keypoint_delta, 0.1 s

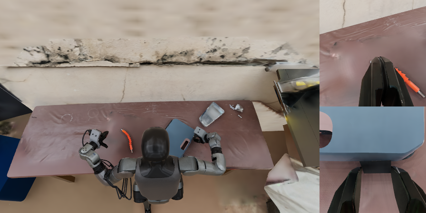R 266 1104 419, -46 84 30, 55 1 83, 31. L -294 952 393, 44 38 82, 88 -2 -47, 0. Camera 1139, 2 86 52, 100 -2 0

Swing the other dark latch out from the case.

R485487511555522504521522451 L500500500
